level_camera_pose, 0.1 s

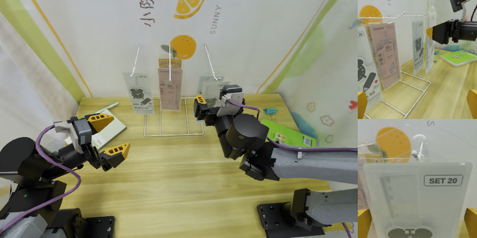R 124 375 340, -15 -1 99, 99 1 15, 84. L -152 388 217, 81 0 59, 59 0 -81, 92. Camera 620, 3 83 56, 100 -3 0
R531594335485499599599501515084 L462597304581500559559500419092

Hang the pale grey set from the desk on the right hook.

R530595336485500599599499515066 L462597304581500559559500419093
